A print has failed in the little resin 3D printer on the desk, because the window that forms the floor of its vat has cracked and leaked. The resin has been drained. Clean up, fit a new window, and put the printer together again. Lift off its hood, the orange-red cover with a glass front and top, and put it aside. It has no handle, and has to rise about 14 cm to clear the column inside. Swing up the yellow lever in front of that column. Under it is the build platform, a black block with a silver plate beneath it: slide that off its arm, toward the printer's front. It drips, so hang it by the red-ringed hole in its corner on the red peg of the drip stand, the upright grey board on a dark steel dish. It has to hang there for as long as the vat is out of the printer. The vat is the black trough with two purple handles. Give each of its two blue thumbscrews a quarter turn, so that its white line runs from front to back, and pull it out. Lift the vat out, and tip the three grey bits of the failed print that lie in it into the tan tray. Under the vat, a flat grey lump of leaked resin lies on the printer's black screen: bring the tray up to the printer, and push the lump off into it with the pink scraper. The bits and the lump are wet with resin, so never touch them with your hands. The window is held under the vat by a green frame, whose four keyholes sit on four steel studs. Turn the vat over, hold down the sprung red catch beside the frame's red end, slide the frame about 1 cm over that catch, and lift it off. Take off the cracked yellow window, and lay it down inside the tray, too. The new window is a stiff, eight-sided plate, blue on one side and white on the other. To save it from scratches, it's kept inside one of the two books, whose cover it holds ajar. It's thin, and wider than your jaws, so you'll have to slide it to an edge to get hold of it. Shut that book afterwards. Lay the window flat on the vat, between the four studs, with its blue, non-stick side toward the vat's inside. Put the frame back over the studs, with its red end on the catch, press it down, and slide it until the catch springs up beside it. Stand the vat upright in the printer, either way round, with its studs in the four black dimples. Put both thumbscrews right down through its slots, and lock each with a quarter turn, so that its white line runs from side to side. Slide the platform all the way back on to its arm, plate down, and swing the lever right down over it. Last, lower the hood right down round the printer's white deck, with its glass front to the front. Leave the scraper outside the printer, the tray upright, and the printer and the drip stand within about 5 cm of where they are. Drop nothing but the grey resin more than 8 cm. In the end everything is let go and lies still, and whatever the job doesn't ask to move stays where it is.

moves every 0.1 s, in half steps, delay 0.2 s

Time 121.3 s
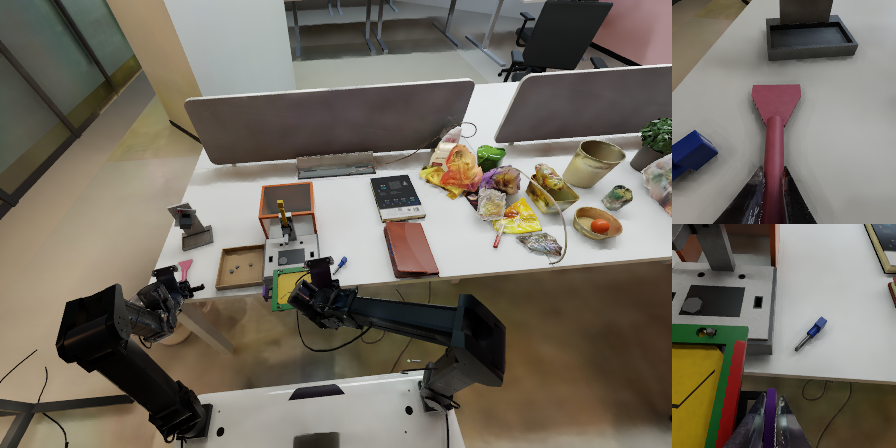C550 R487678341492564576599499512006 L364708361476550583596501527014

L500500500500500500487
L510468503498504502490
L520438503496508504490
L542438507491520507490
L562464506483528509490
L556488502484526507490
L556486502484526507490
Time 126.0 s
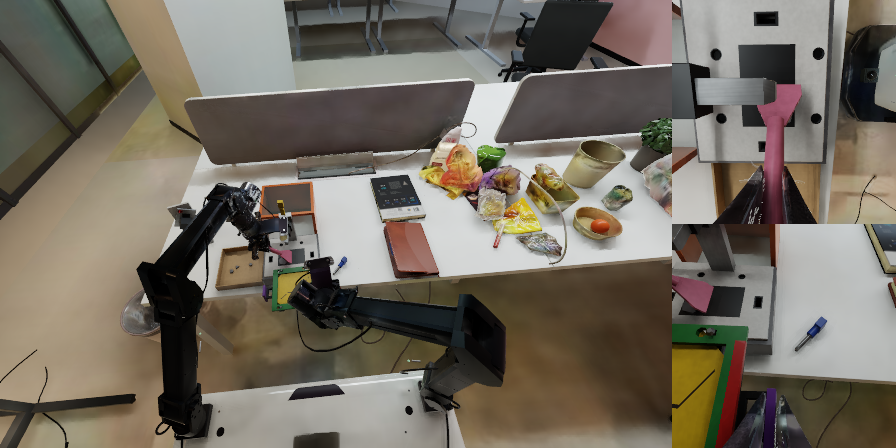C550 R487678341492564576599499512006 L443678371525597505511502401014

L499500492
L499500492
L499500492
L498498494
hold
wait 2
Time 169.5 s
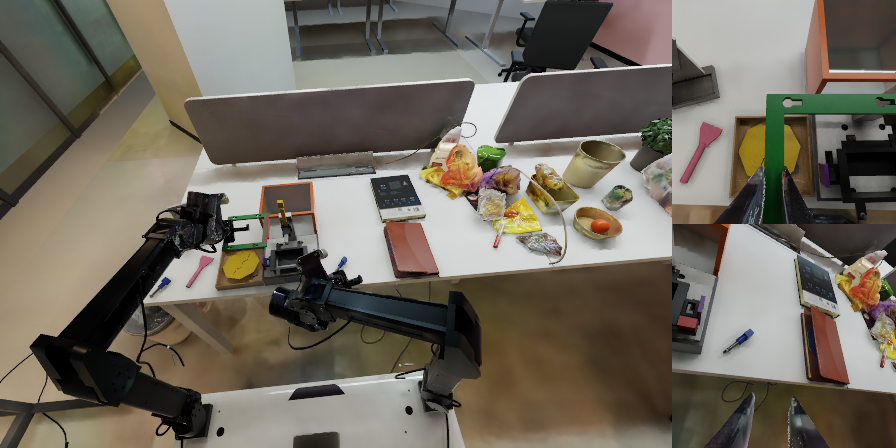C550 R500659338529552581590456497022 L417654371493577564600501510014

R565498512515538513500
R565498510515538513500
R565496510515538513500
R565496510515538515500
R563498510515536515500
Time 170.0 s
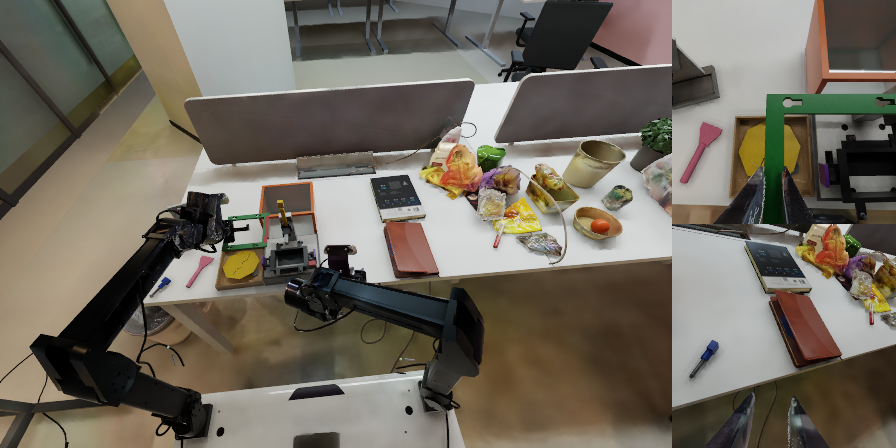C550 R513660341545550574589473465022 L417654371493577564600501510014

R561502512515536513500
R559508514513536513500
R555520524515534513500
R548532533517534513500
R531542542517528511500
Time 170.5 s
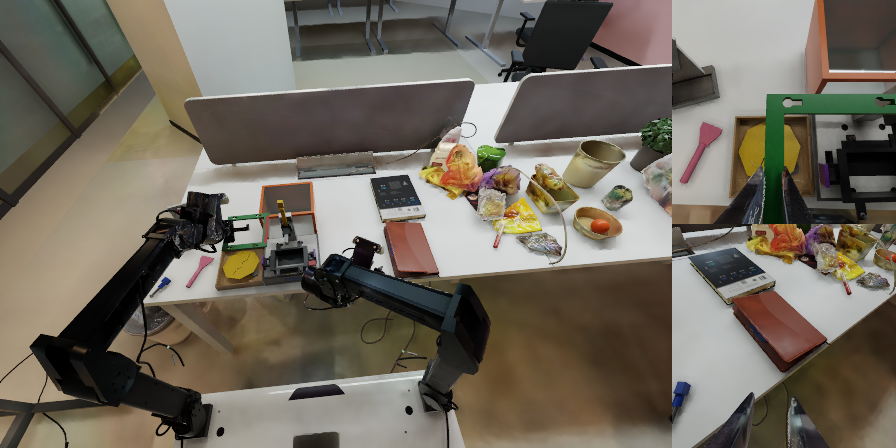C550 R527663345558550565577493437022 L417654371493577564600501510014

R521550547518522505500
R515550551518518501500
R512528535512510497500
R510528535512508497500
R511536543514512497500
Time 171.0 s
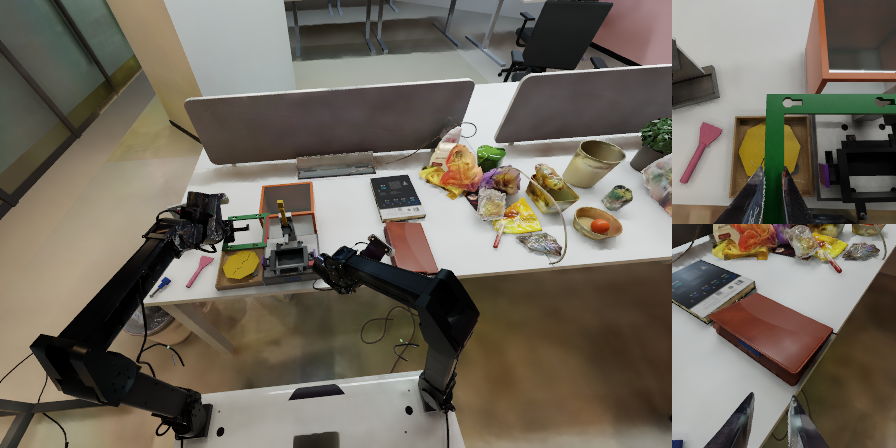C550 R531675356565548559563509423022 L417654371493577564600501510014

R513550551516516499500
R510530535512510497500
R510528535514510497500
R511536543516512497500
R513546549516516499500
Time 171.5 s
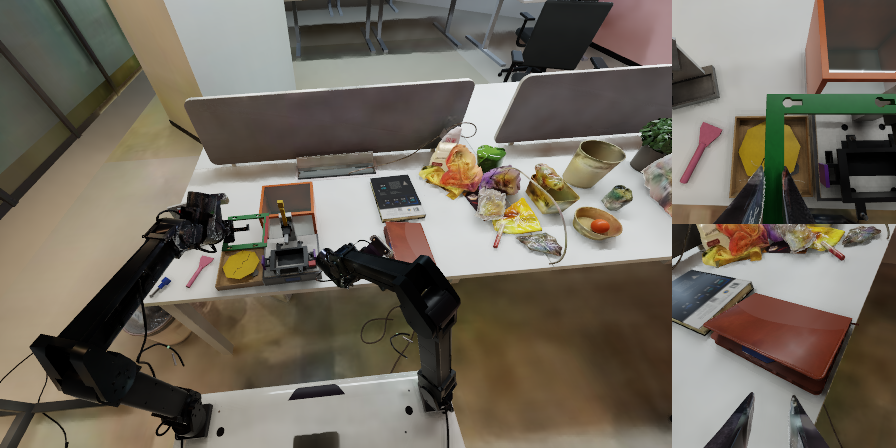C550 R532684365569544557555519419022 L417654371493577564600501510014

R510530535512510499500
R508522529510508497500
R508520527510508495500
R511522523508508495500
R511514519506506494500
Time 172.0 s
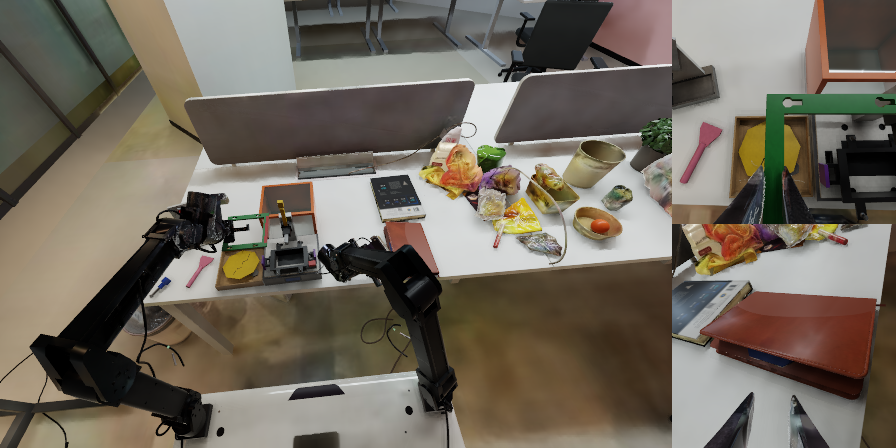C550 R533694374573542555546529416022 L417654371493577564600501510014

R509510515504504494500
R507506511504504494500
R507506509503504492500
R507504509503504492500
R510506507501502492500
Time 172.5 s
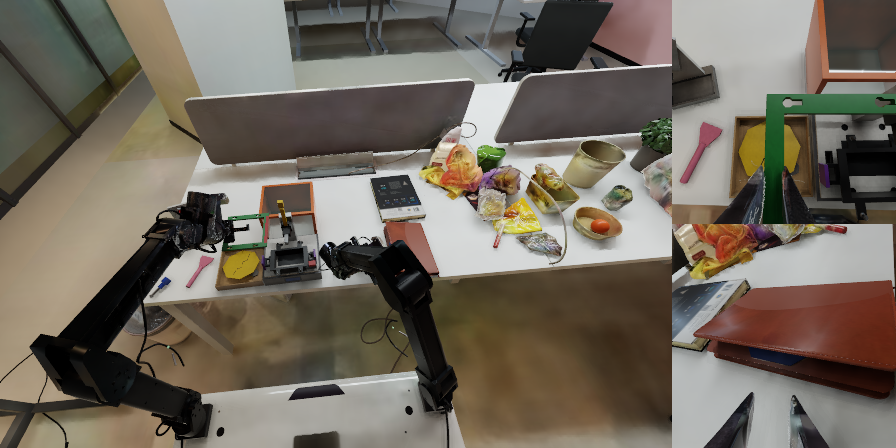C550 R534699378574540553541535416022 L417654371493577564600501510014

R510506507501502492500
R508502505501502492500
R508498499499502492500
R508494497499500492500
R508494497497500490500
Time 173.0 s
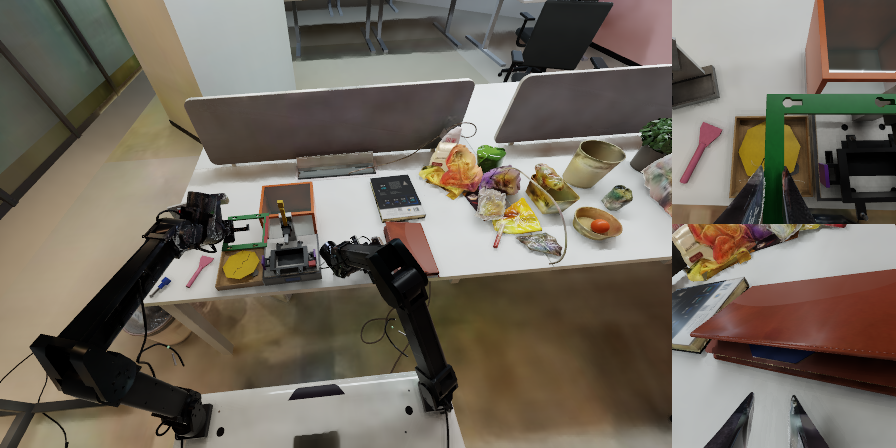C550 R534701380575540553539537416022 L417654371493577564600501510014

R508494495497500490500
R508494495497500492500
R506496496498498494500
R504498498
R500496500
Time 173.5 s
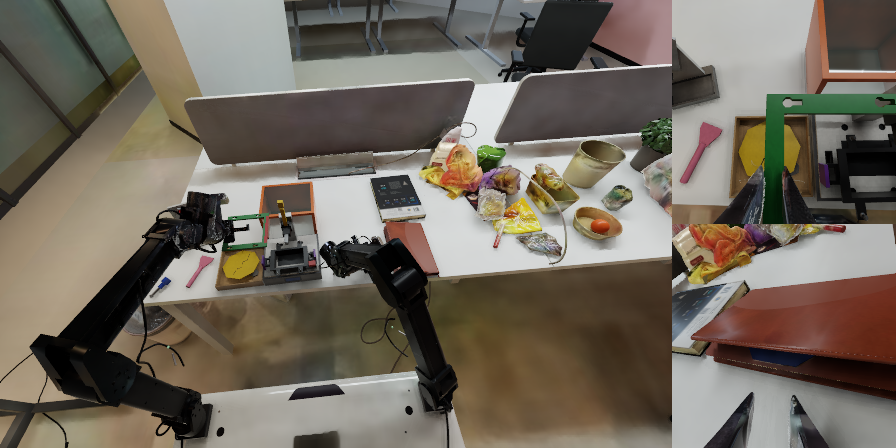C550 R535701379576538552540535415022 L417654371493577564600501510014

R500494502
R500496500
hold
hold
hold
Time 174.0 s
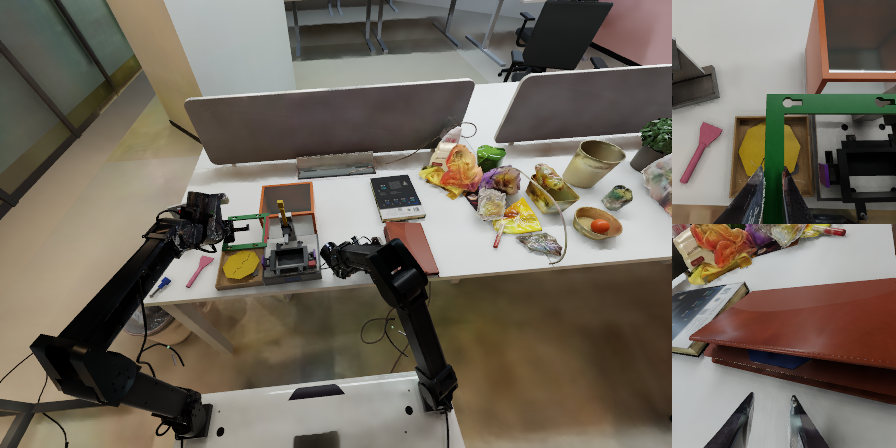C550 R535700380576537553541535416022 L417654371493577564600501510014

hold
R518510505500500500478
R537520510500500500478
R547520515500500500491
R545514517
R535506512
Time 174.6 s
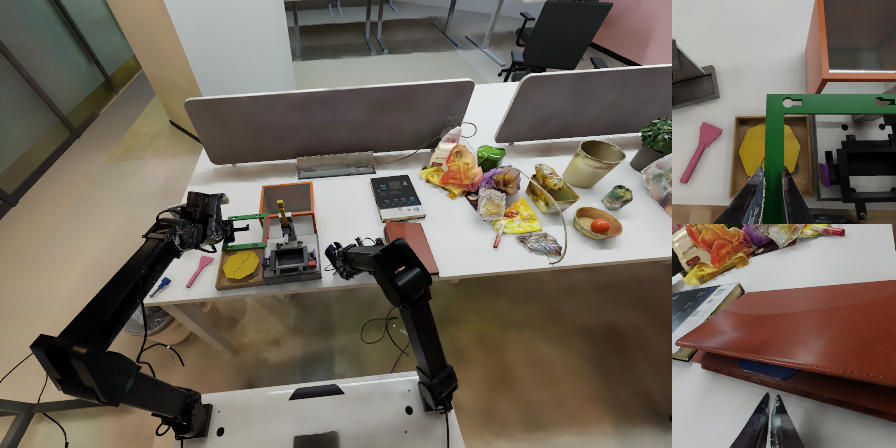C550 R542703380577537552541534415000 L417654371493577564600501510014

R529502510
R524496506
R516488505
R506466504
R512448505
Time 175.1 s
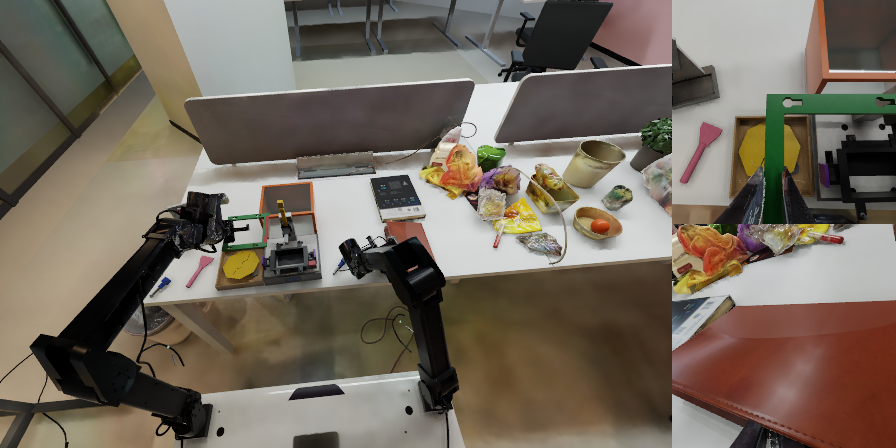C550 R549702382577537552541534415000 L417654371493577564600501510014

R532430504
R548422505
R566426506
R574436509
R573454511
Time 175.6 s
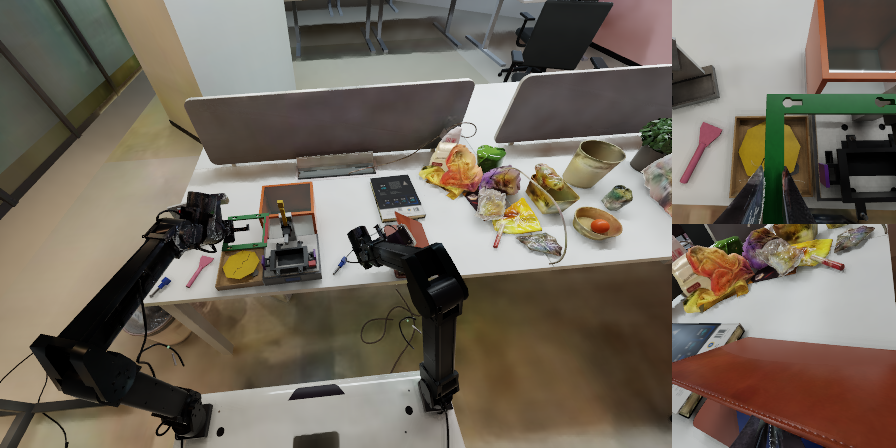C550 R557685382577537552540535416000 L417654371493577564600501510014

R569468513
R557480512
R561490512
R567496514
R563498514502496500500
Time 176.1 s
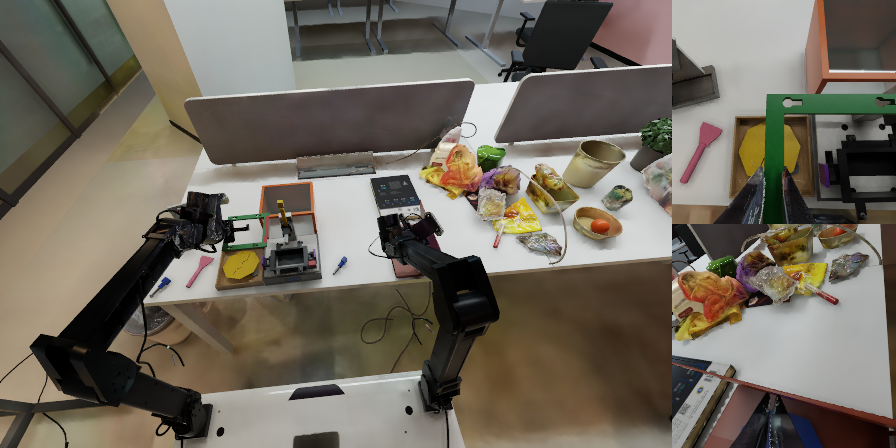C550 R574677383577537551540534415000 L417654371493577564600501510014

R543502513
R531504514
R515502513502496502500
R501502510504496502500
R471506508498486502500
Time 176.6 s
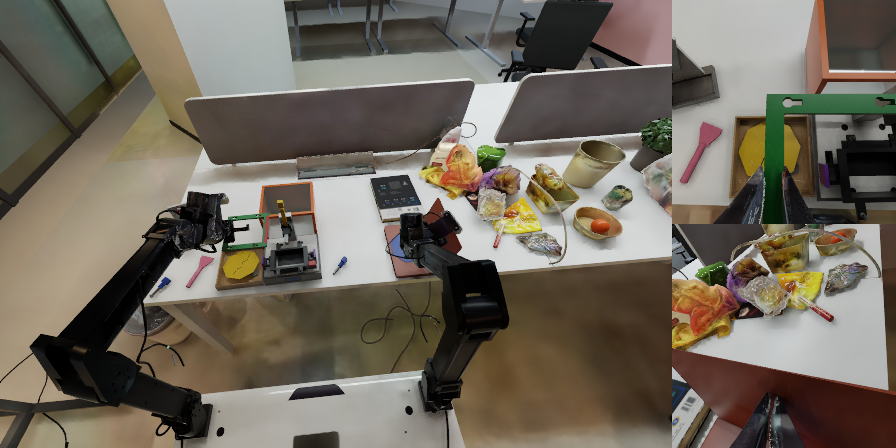C550 R586677384578537551540533415000 L417654371493577564600501510014

R449510509494478502500
R449512511488466503500
R461516509482460503500
R467516512482456501500
R465514514482454501500
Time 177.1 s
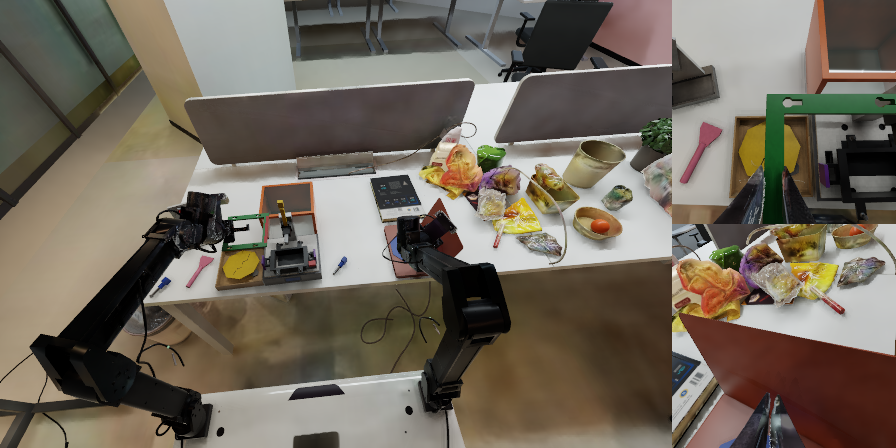C550 R579680384569542559554525420000 L417654371493577564600501510014

R463514514482454501500
R463514514482454501500
R463516512482454499500
R463518510480454499500
R461516509480454501500
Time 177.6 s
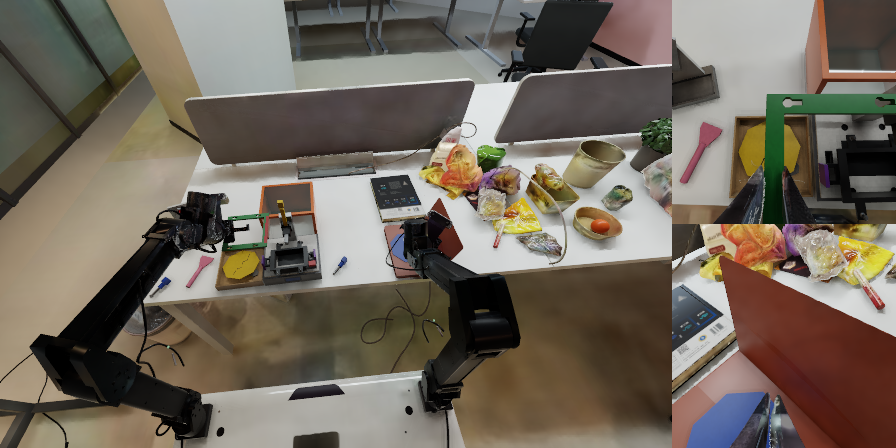C550 R573683385548552571577513438000 L417654371493577564600501510014

R461516507480454501500
R461514509482454501500
R461514509482454501500
R459512509482454501500
R459516507480454501500
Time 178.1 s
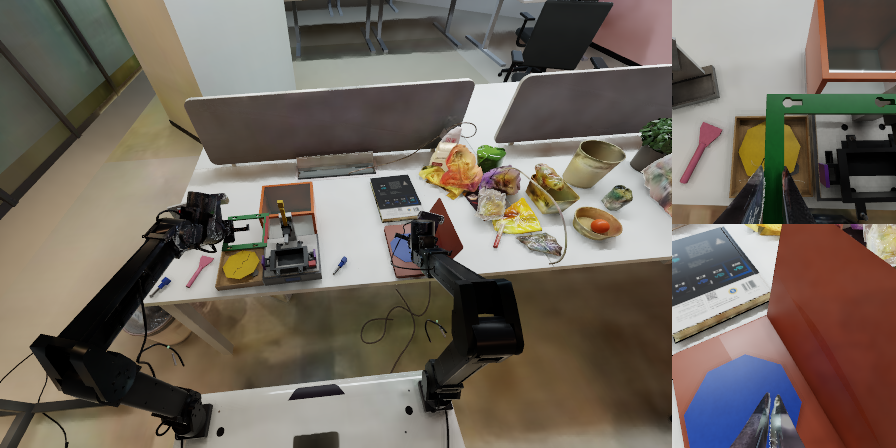C550 R567687385526564573593503464000 L417654371493577564600501510014

R462518505482458501500
R468516504484462503500
R470512504486468503500
R478508505492480503500
R478508503494480504500
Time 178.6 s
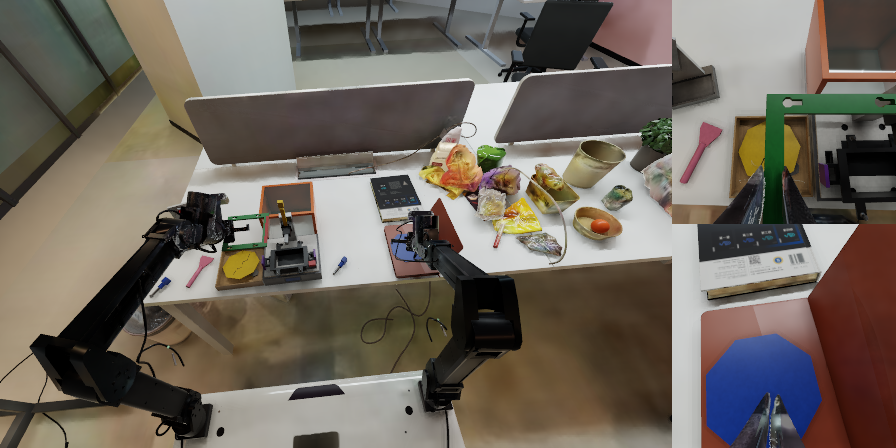C550 R562690385508574567600498490000 L417654371493577564600501510014

R476508504492476503500
R474508506492472505500
R476508504492476505500
R480506503496484506500
R486502505500492504500
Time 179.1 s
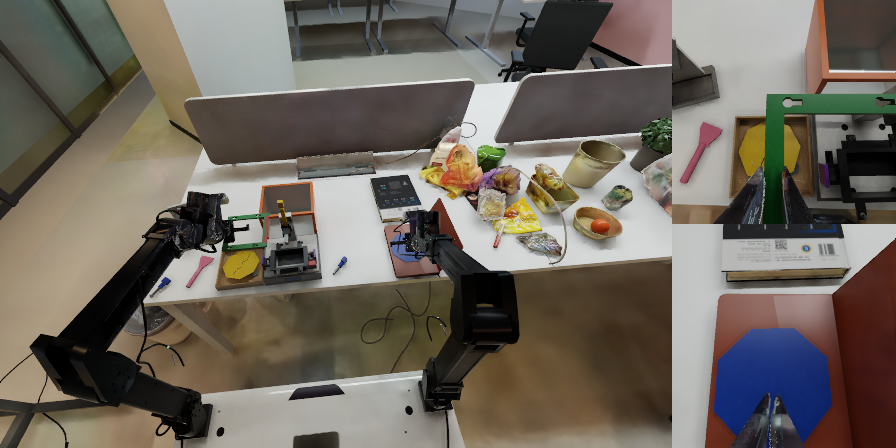C550 R559691385499579562600498505000 L417654371493577564600501510014

R488500505500494506500
R488500505500496506500
R488500505502496506500
R489500507502496506500
R491498507502496504500
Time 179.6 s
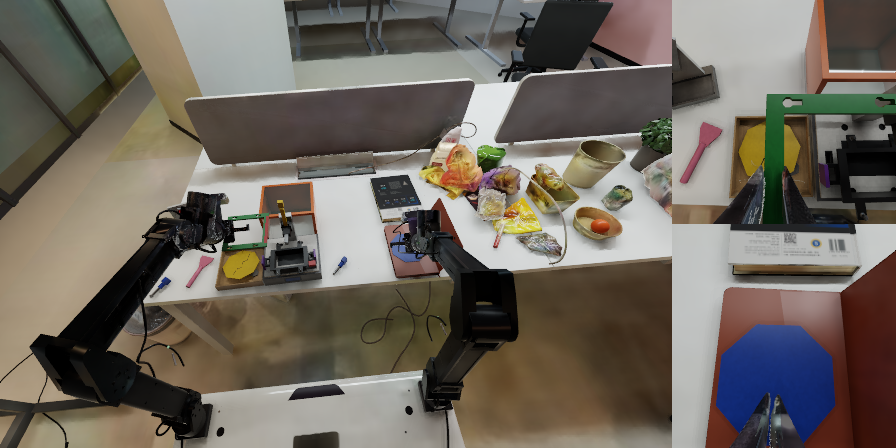C550 R559692385498579561600498507000 L417654371493577564600501510014

R494498504
R498498502
hold
hold
hold
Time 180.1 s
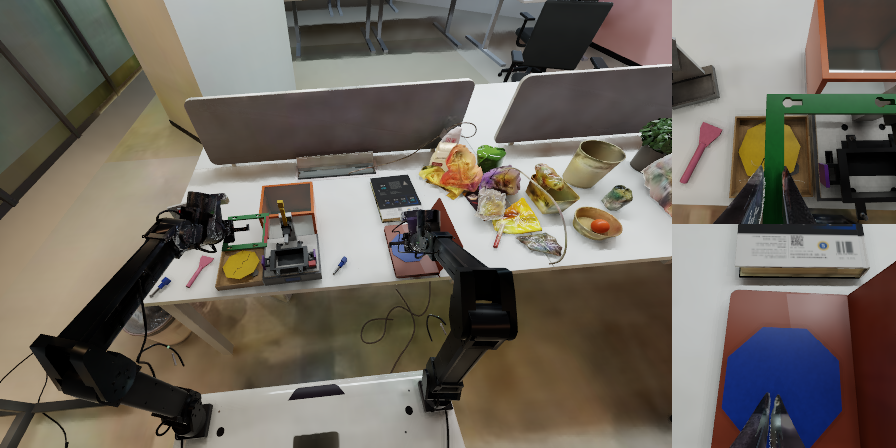C550 R557692386495579561600500508000 L417654371493577564600501510014

hold
R498512528486500499522
R496524554470500498522
R496526536472500498515
R498532528468500496500
R499532542462502495500
R500526530470502496500
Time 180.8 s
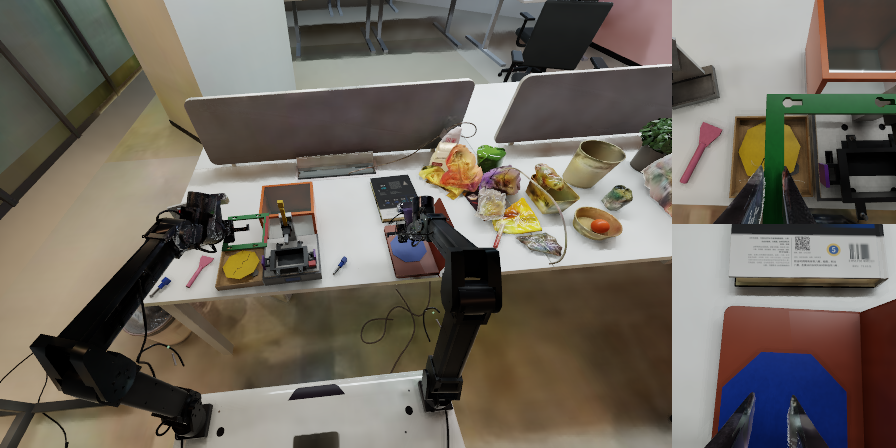C550 R557695396495587549600501509021 L417654371493577564600501510014

R499530522468502496500
R499528538464500496500
R500532524470500496500
R503534490478502497500
R503524484490502497500
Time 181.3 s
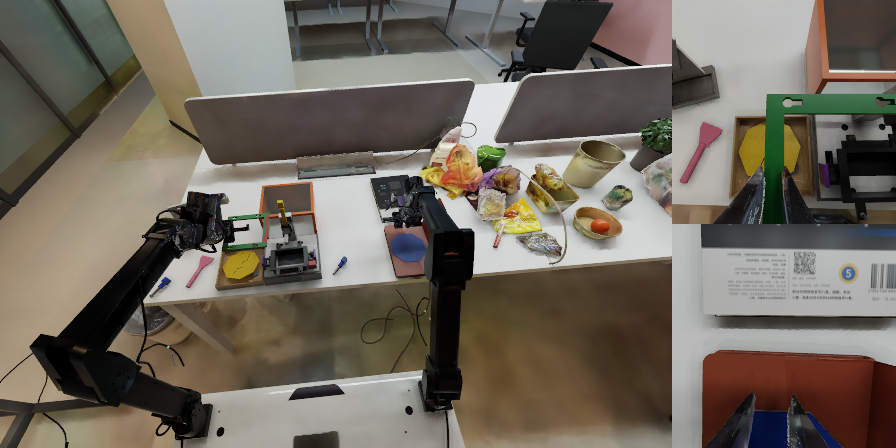C550 R556701408497596529600501509021 L417654371493577564600501510014

R502520494
R500514494
R502510494
R503510478
R505510462
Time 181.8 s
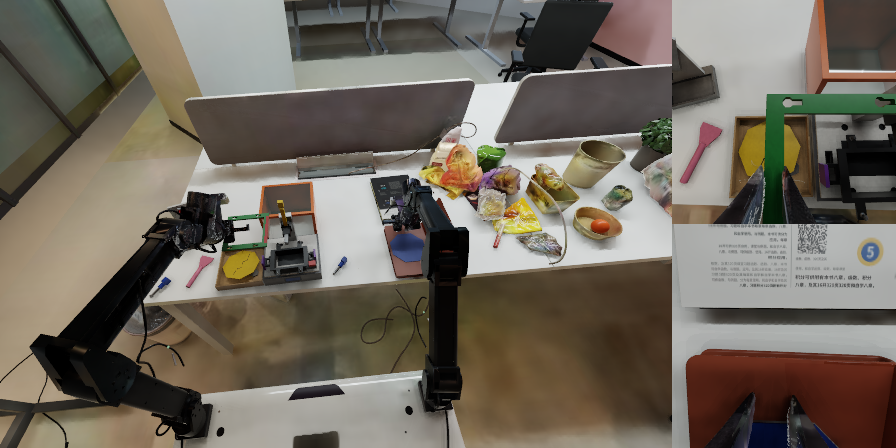C550 R556704407497597526600500509021 L417654371493577564600501510014

R507512448494502498500
R508512440490502497500
R508512440490502497500
R508512438488502499500
R510512439488502499500
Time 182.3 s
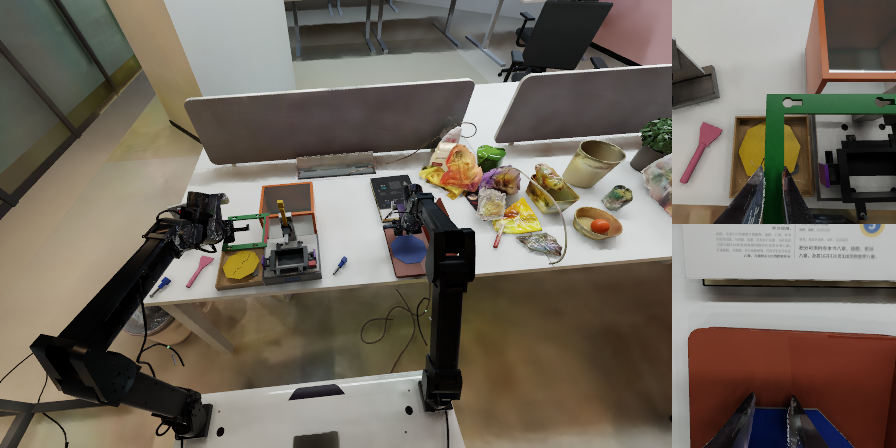C550 R556704401497595530600500510021 L417654371493577564600501510014

R510512439490502497500
R508512436490502497500
R508512436490502497500
R510512439488502499500
R510512443488502499500
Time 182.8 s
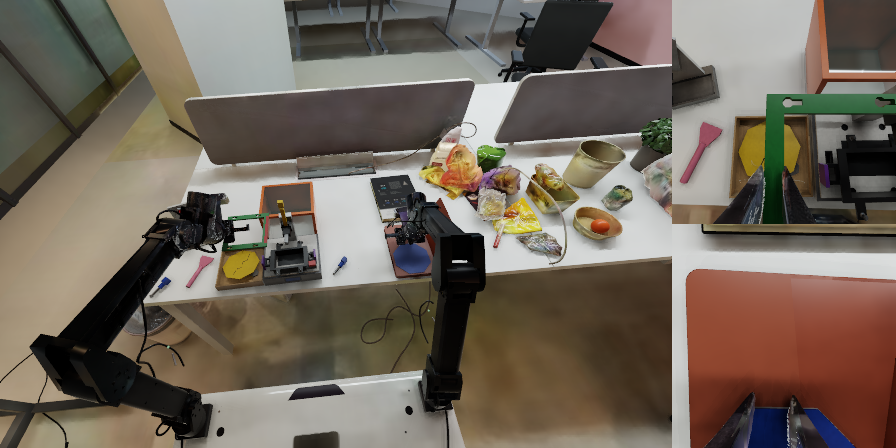C550 R557704391497596529600500509021 L417654371493577564600501510014

R507512456490500497500
R504512468490500497500
R503506480490500497500
R503500486490500499500
R503478484492502499500
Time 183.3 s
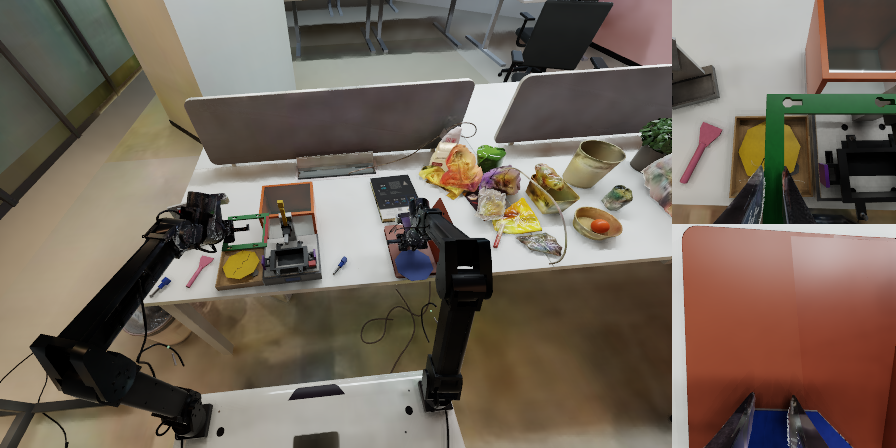C550 R558704386497596528600500509021 L417654371493577564600501510014

R503458486494502498500
R503458478502510502500
R506468472508518507500
R504484466513526511500
R502492466519532515500
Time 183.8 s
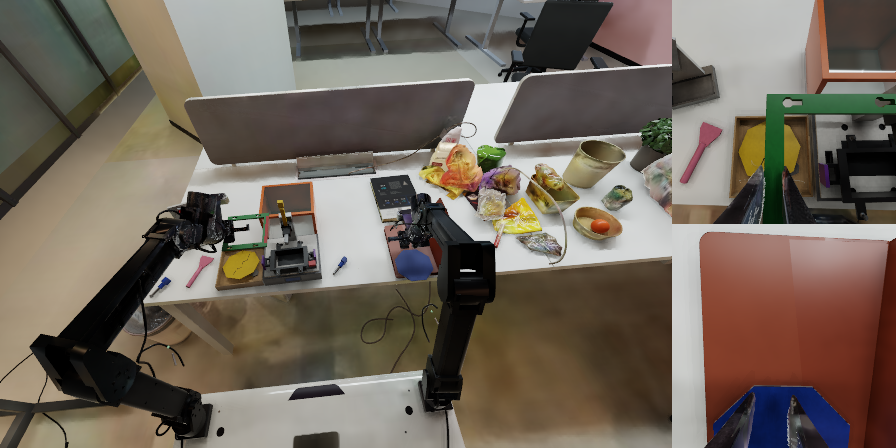C550 R558698383497596528600501505021 L417654371493577564600501510014

R500492468523536518500
R500490472525536518500
R502490472525536518500
R502492472525536518500
R502492472525536518500
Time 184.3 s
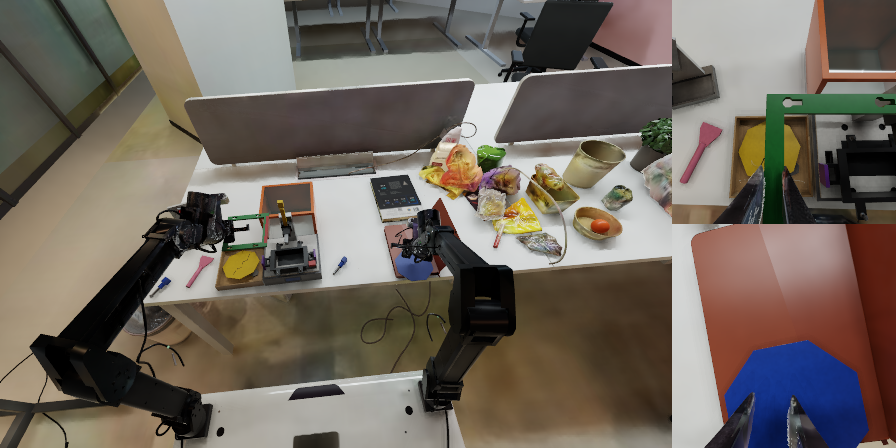C550 R558697374495589545597514481021 L417654371493577564600501510014

R502492472525536518500
R504490472525536516500
R504490472525536516500
R504490472525536516500
R506492472525538516500
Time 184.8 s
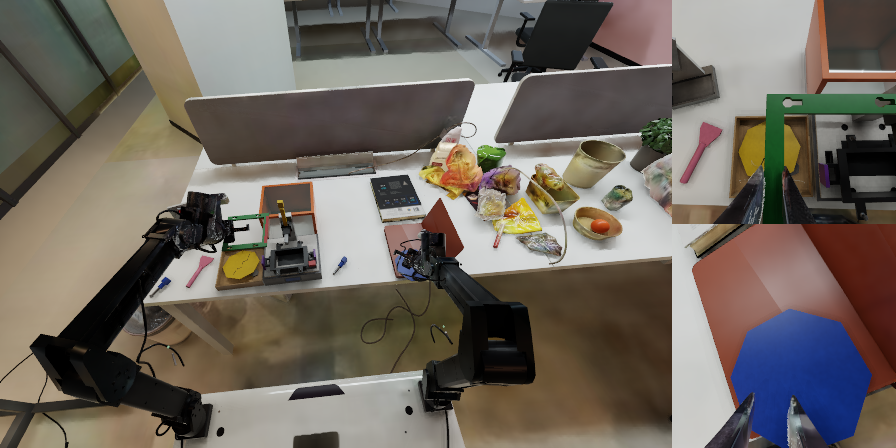C550 R558695366498579562586532461021 L417654371493577564600501510014

R506492472523538518500
R508492470523538518500
R508492470525538516500
R508494470525538516500
R508496474525538518500
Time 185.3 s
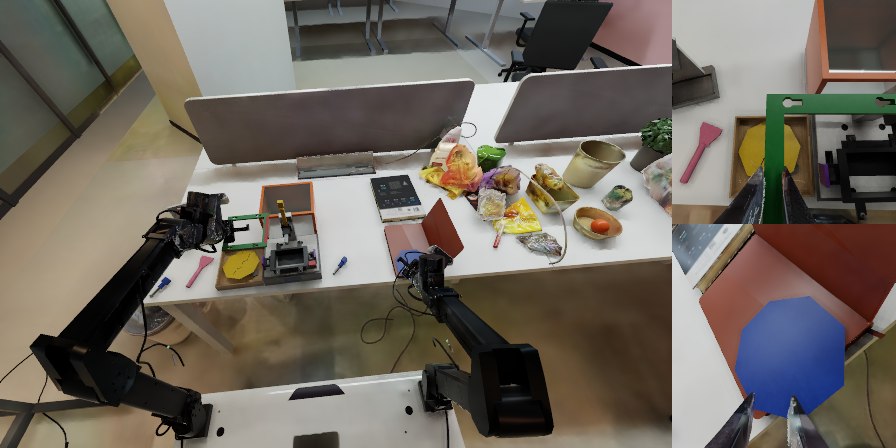C550 R558694358508566574569550448021 L417654371493577564600501510014

R510498477525538518500
R509500481525540518500
R509502483525540516500
R509504485525540516500
R511506487525540518500
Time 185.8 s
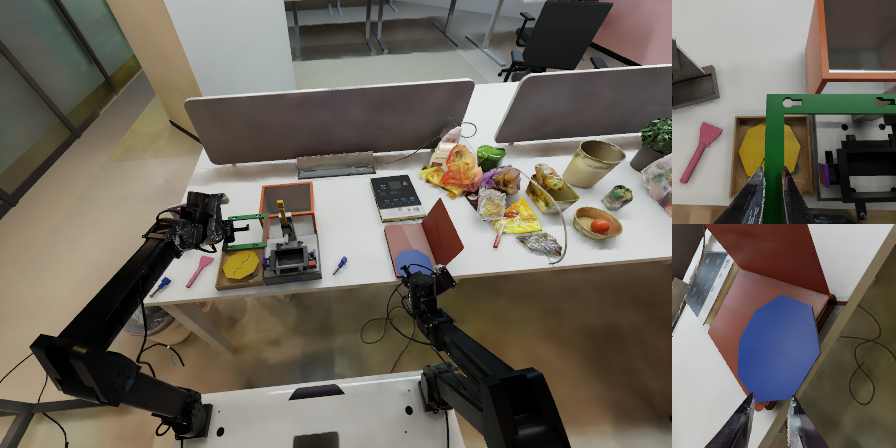C550 R558695352521554582547568444021 L417654371493577564600501510014

R511508491527540518500
R511510493527540518500
R510510495527538516500
R510508495525534514500
R510504497521528511500
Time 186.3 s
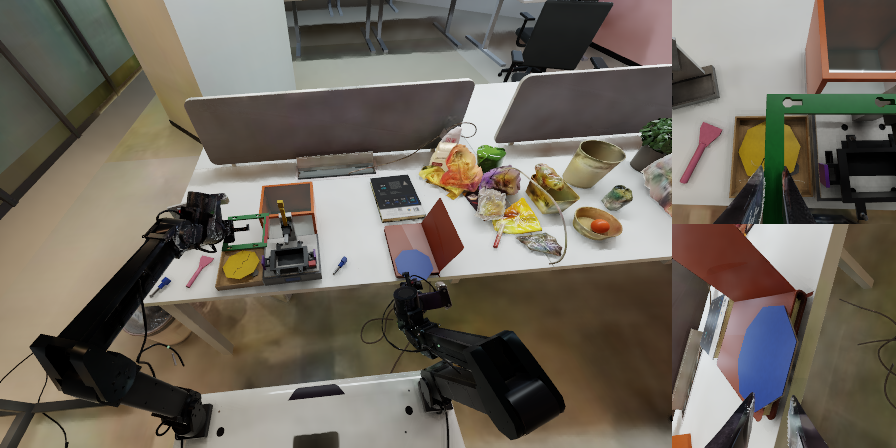C550 R558699350537543582523582447021 L417654371493577564600501510014

R510504497519528511500
R508508495517528511500
R509510493517528509500
R511504493514520505500
R510498495508512503500
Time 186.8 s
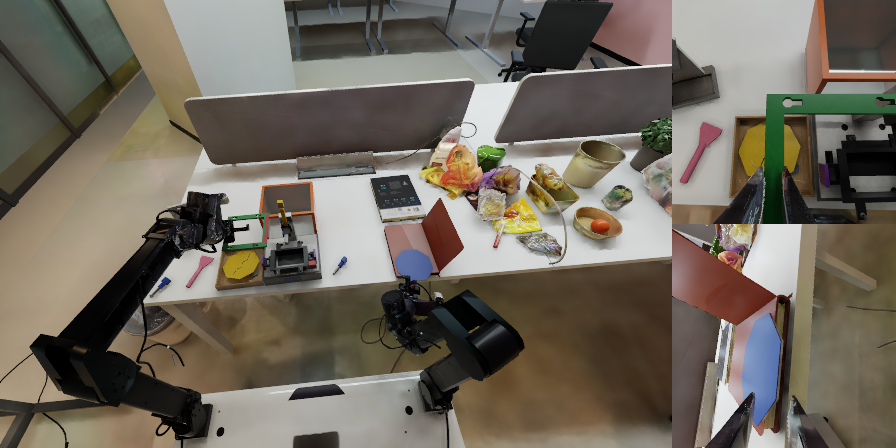C550 R558702350549536580506590456021 L417654371493577564600501510014

R508496495504506500500
R509500493
R509500493
R508500495
R506500496
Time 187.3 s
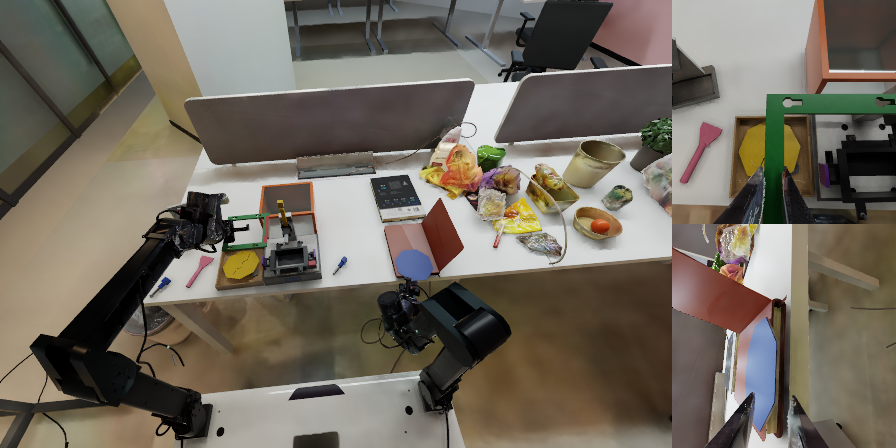C550 R558702350551534579503591459021 L417654371493577564600501510014

R504500496
R502500498
hold
hold
hold
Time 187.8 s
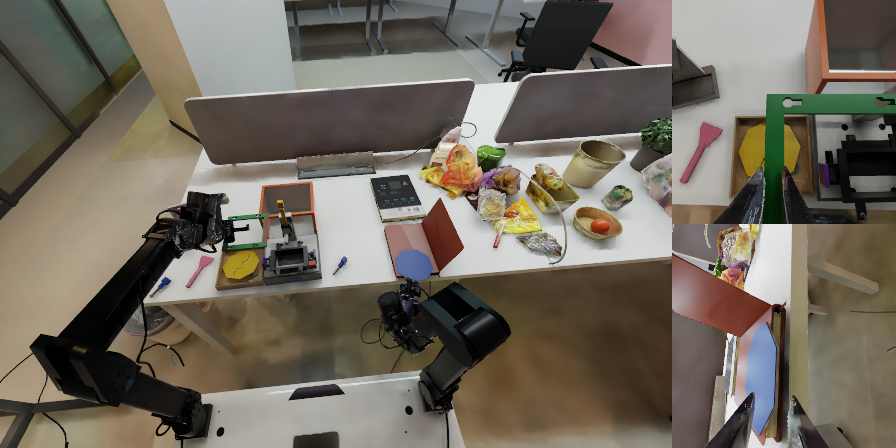C550 R559701349552533579503591459021 L417654371493577564600501510014

R507504516500500498506
R514508533500502498506
R515506541
R511506539
R510508535
R510510533
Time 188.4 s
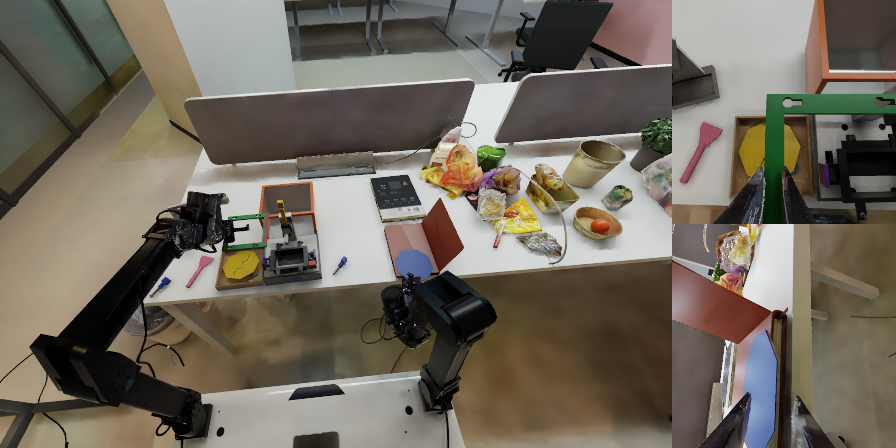C550 R563703355555533577503591459026 L417654371493577564600501510014

R508506525
R505504518
R499496512
R497490510
R497478508502496502500
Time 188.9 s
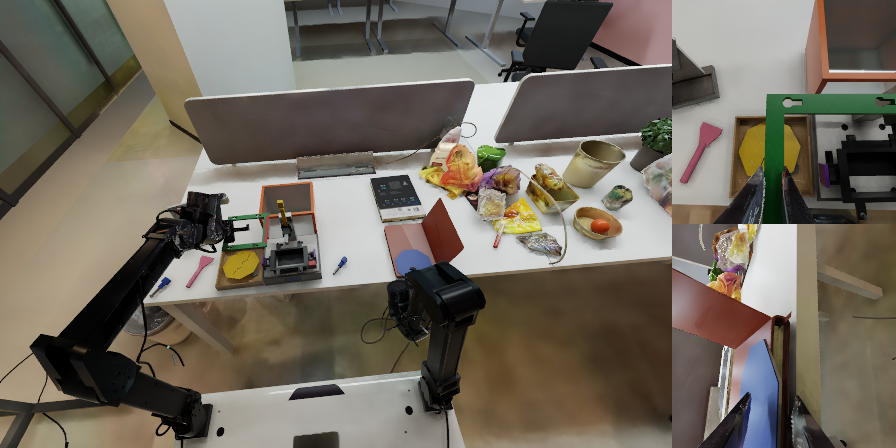C550 R565705360554533577503591459026 L417654371493577564600501510014

R495468508
R495460508504496500500
R495460508506496500500
R498476506
R498492504
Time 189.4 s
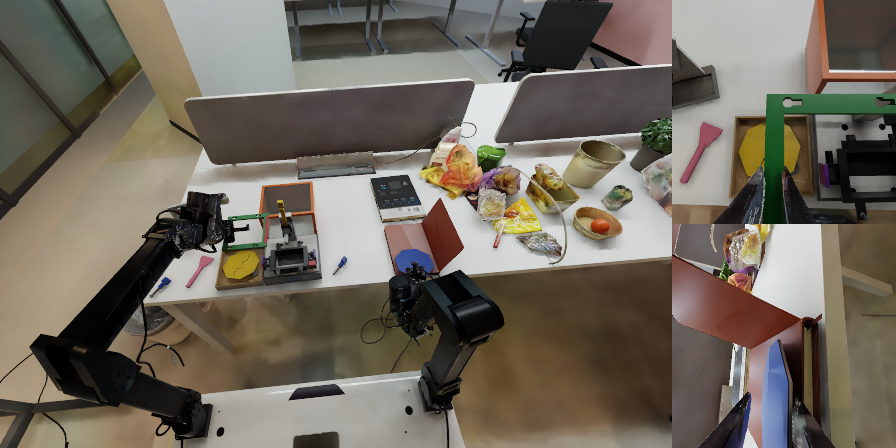C550 R565697361553530579502593463026 L417654371493577564600501510014

R498500504
R496498504
R496500504
R498498504
R498498504
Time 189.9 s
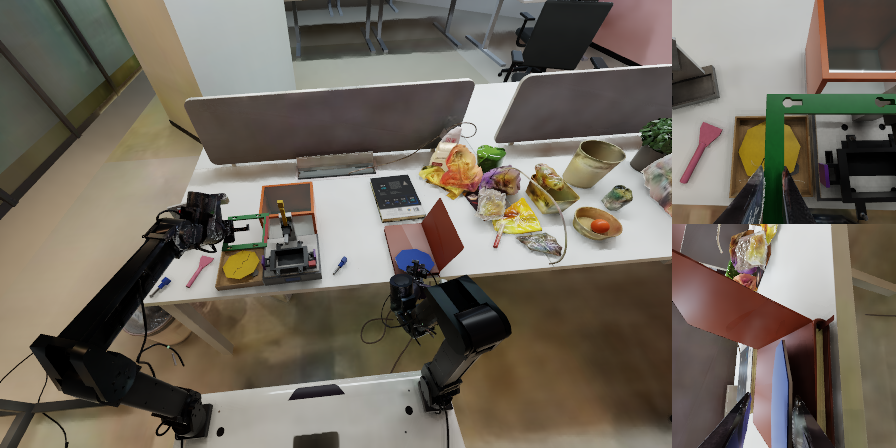C550 R565696361553530579502593463026 L417654371493577564600501510014

hold
hold
hold
hold
R500500500502500500473
R500500500502500500473
